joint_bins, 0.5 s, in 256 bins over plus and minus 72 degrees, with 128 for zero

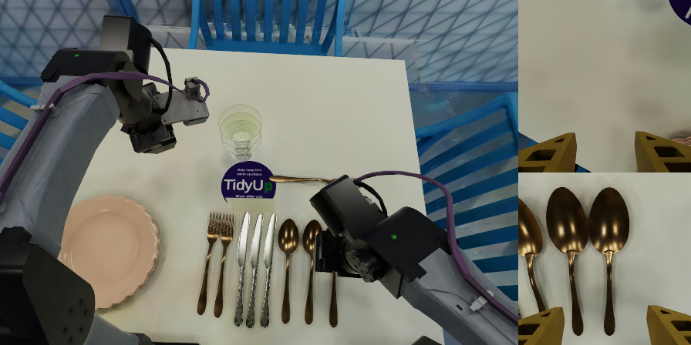R joints 34 73 49 -61 4 37, 183 -119 102, 11 -1 -99, -6 -100 0, 51. L joints -2 104 91 -62 0 67, 397 213 162, 26 -2 -97, -90 -36 -24, 34. Camera 93 25 698, 38 1 -92, 2 -100 0

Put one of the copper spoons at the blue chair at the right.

126 136 115 146 122 125 84 128 128 128 128 128 128 95
